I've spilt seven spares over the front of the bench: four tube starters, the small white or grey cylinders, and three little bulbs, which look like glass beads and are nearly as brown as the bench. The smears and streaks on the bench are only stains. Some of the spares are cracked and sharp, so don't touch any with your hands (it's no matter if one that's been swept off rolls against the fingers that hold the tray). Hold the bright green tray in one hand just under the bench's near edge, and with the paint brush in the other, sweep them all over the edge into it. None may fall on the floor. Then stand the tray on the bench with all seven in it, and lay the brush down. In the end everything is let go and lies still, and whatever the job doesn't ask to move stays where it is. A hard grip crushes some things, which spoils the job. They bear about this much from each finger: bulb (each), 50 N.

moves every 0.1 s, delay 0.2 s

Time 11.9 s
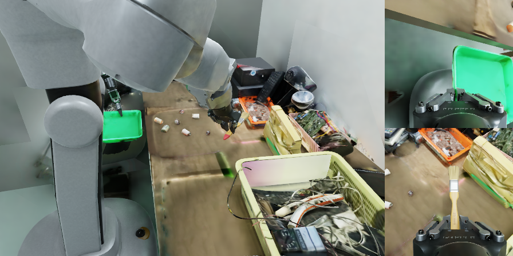C532 R524618434530583547584501446017e482514321 L416661529533581451514445418005e387510577

R498519524497479500490 L534504501
R499524530496473500490e537490542 L543499498
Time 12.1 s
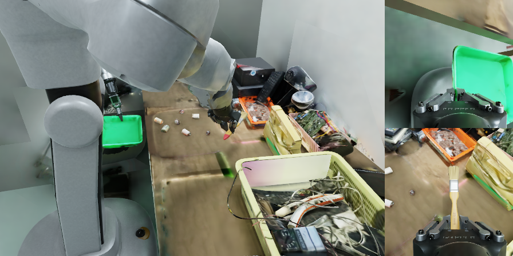C532 R523620437526583549588500453017e485515324 L418664529532581452515445418005e388514577

R502526531495472500490e539489551 L541496483
R504525531495471500490 L533496468
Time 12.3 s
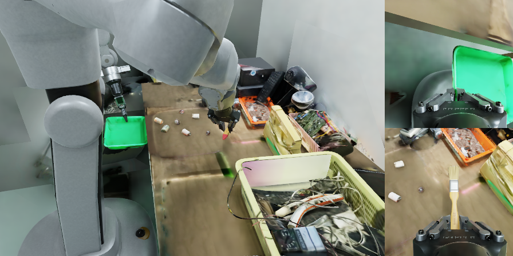C532 R522625444515585551596500472017e491514331 L426664529532582452515446417005e389515577

R504524527496475500490 L524496448
R506521523496478499490 L520496440
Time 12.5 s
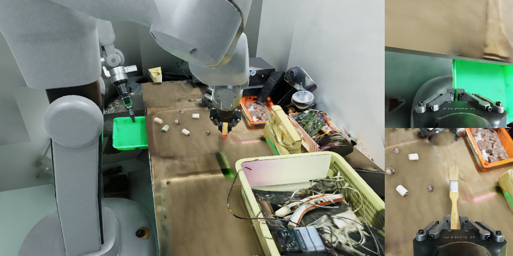C532 R521630451503586551600500493017e499514342 L432664524532582453515446417005e390516576

R505516515497483499490 L517495437e500519496
R506510510498488499490 L517495441e500521495
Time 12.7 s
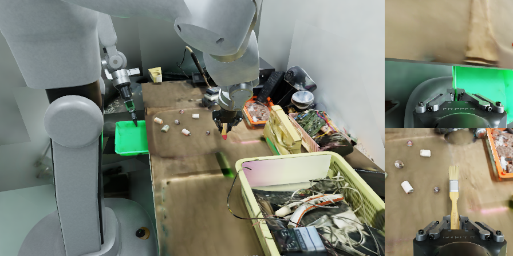C532 R520635456495587549600501510017e503514351 L435665513532582453516447417005e391519576

R506505502498494499490 L512496455
R505501499 L508496466
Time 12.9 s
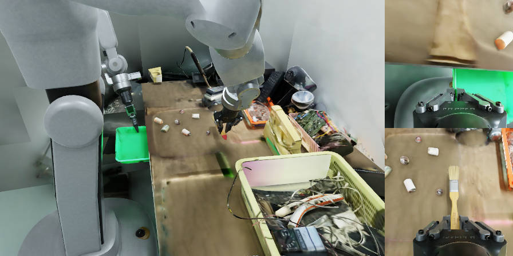C532 R521637459491588547598500518017e505515357 L438664502533582453515446417005e391523575

R503499496 L505497485
R503499495 L504497494
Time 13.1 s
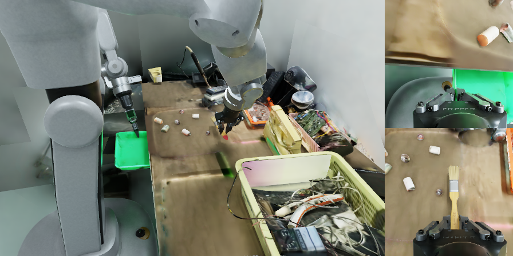C532 R521637460490588547598500520017e506515359 L439664495532582452515446417005e392526574

R503499496 L503499500
R502499498 L502499500
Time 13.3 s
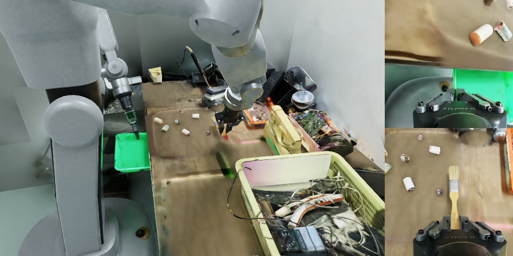C532 R522637459491588546598500520017e506515359 L440663493532581452515445418005e392526574

L502499500
L502499500
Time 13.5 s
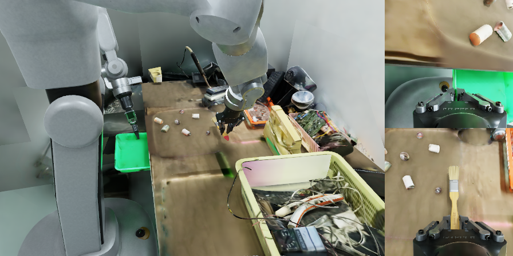C532 R522637459491588546598500520017e506514359 L440663493532581452515445418005e392526574

hold
hold
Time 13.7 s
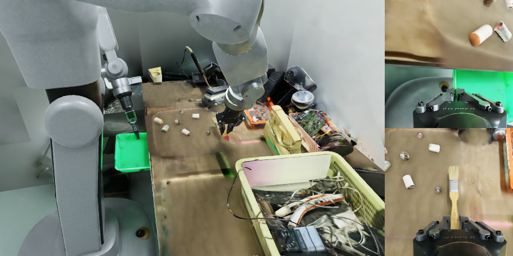C532 R522637459491588546598500520017e506514359 L440663493533581452515445418005e392526574

hold
R500510500
R500520500
R496522498
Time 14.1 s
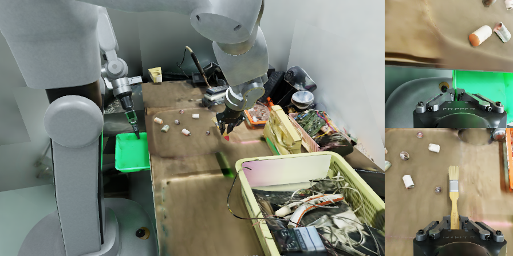C532 R523638459491588547598499520017e506515360 L440663493533581452515445418005e392526574

R494517497
R481508495
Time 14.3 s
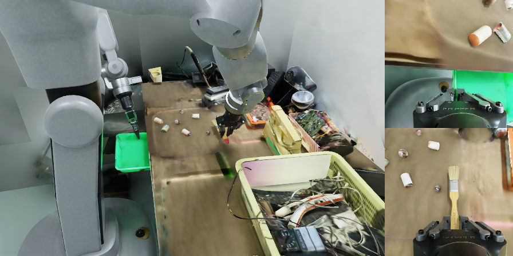C532 R522642459490588546598500520017e506517361 L440663493533581452515445418005e392526574

R468503492
R455501489e491508476
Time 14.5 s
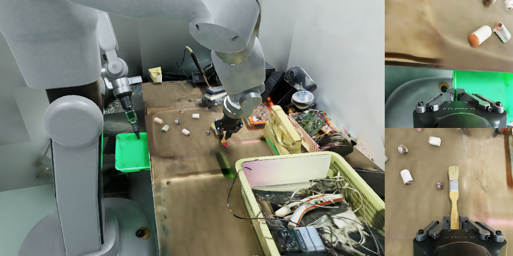C532 R520644459492588546598499520017e506518360 L440663493533581452515445418005e392526574

R452501488e489510475
R451500490
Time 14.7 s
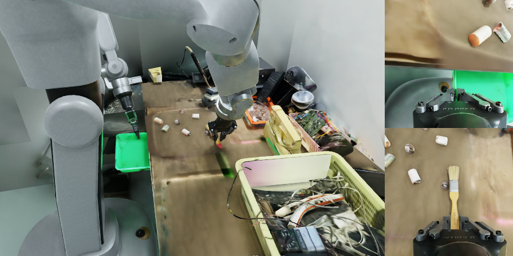C532 R512645456492589546598499520017e504519356 L440663493533581452515445418005e392526574

R453499491
R453499490
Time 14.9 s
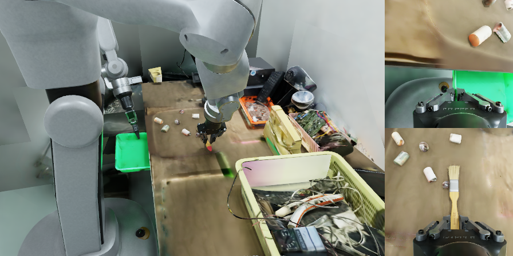C532 R503645454492588546598499520017e502520352 L440663493533581452515445418005e392526574

R453500488
R453500488
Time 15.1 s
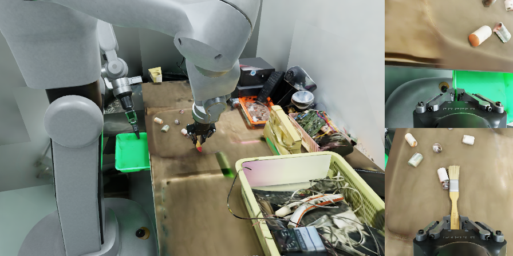C532 R495644453492588546598499520017e501521349 L440663493533581452515445418005e392526574

R455500489
R459500490
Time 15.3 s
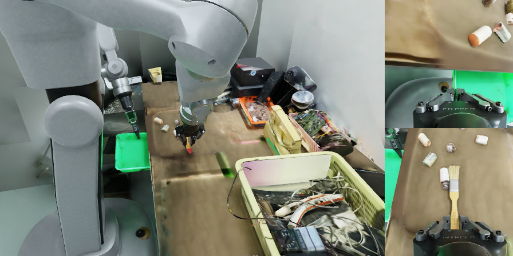C532 R486645450491588546598499520017e499522346 L440663493533581452515445418005e392526574

R463500491
R468500492
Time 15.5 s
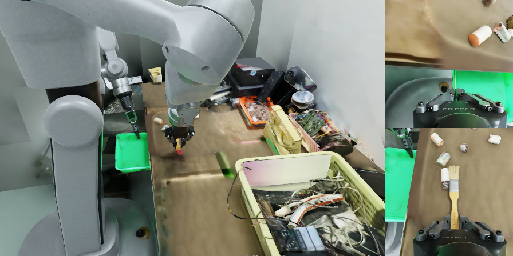C532 R478645449491588546598499520017e497524344 L440663493533581452515445418005e392526574

R470499492
R472499492
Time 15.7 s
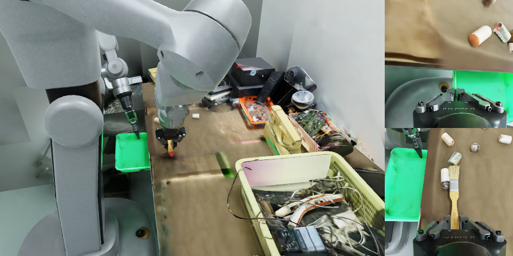C532 R472645447491588546598499520017e496525342 L440663493533581452515445418005e392526574

R472500493
R474499494500501501490e500501502
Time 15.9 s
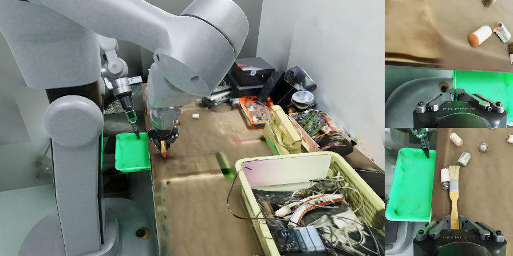C532 R467645446491588546598499520017e495526341 L440663493533581452515445418005e392526574

R474498493e502499503
R485489497
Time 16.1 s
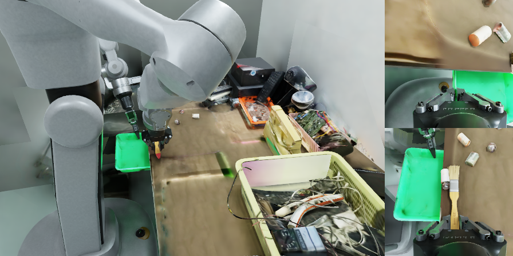C532 R462645445491588546598500519017e495527341 L440663493533581452515445418005e392526574

R495482500
R517478506
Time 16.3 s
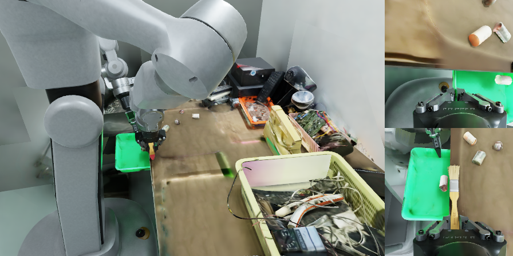C532 R458644444490588546598501519017e495526341 L440663493533581452515445418005e392526574

R530479511500499500490e512474507
R544486525500496498490e519476524
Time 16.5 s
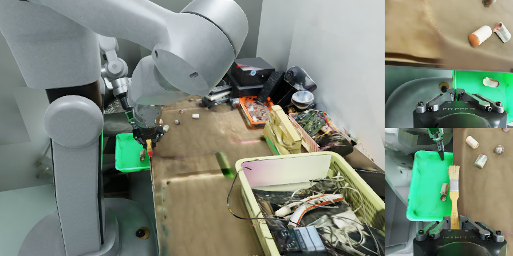C532 R459640444489588546598502520017e496523341 L440663493533581452515445418005e392526574

R549495535500493498490
R554500543500492498490
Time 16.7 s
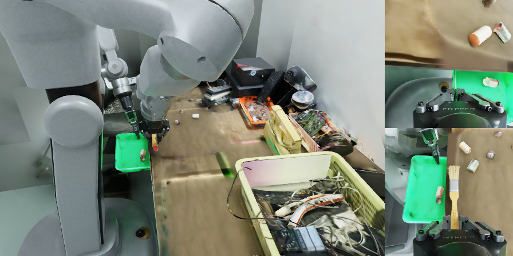C532 R467636448488588545597502522017e499518345 L440663493533581452515445418005e392526574

R559501547500492498490
R561501549501492498490
